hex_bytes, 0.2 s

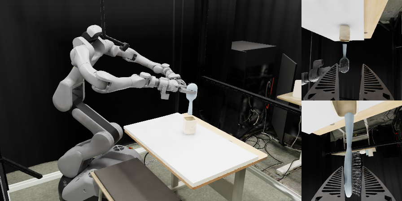R 277 575 1762, 96 26 14, -13 -7 99, 52. L 226 630 2036, 31 16 -94, 95 -1 31, 69. Camera 880, 0 34 94, 100 0 0

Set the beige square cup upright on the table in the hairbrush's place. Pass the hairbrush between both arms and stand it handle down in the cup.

8078017FF81B7F17A8E7F8098018038008008006A8
